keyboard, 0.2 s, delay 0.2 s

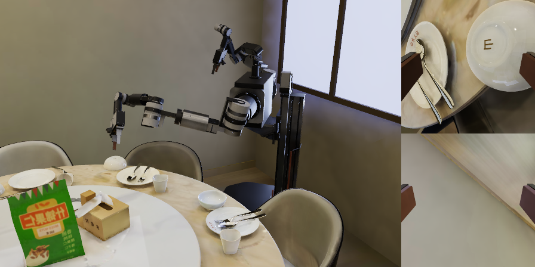R 101 534 2765, -30 95 10, -34 0 -94, 74. L -434 740 1857, 7 68 -73, -43 68 59, 69. Base. Head 46 34. Camera 843, 0 34 94, 100 0 0

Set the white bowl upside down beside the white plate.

L> d2 f10 w10 k6 e10 l6 z5 B 0 0 -0.1
